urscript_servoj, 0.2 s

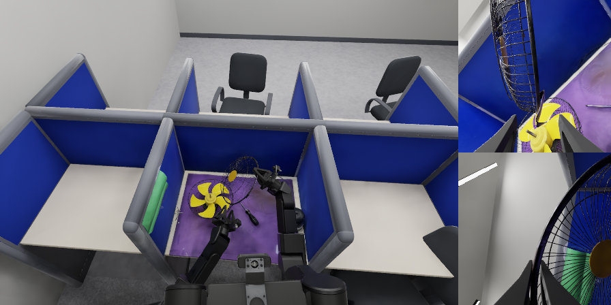R joints -32 0 -1 -82 -114 -11 53, 561 -74 384, 47 76 45, 20 41 -89, 8. L joints 6 -16 -33 112 -31 0 -30, 435 61 240, 96 -28 -5, -23 -67 -71, 43. Camera -106 77 1304, 65 -3 -76, -4 -100 0
servoj([-0.5510, -0.0040, -0.0228, -1.4365, -1.9902, -0.1873, 0.9274]) # right
rq_move(235) # right
servoj([0.1011, -0.2709, -0.5781, 1.9586, -0.5438, 0.0074, -0.5217]) # left
rq_move(144) # left

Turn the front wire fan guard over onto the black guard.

rq_move(255) # right
servoj([0.1182, -0.2496, -0.5805, 1.9385, -0.5389, 0.0103, -0.5150]) # left
rq_move(143) # left
